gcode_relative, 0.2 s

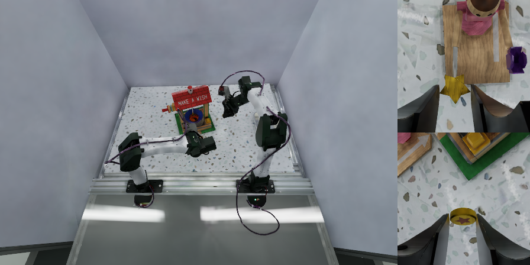R 373 -153 163, 10 71 -69, 92 -33 -20, 25. L 191 29 101, 65 16 -74, 25 -97 1, 29. Camera -208 -47 932, 51 5 -86, 1 -100 -5

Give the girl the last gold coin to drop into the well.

T1 G91 G1 X-37.9 Y41.6 Z-4.2 A8.3 B-5.1 C10.0 S22.4
T2 G91 G1 X-1.4 Y-0.2 Z-0.1 A0.1 B0.5 C-0.1 S25.2
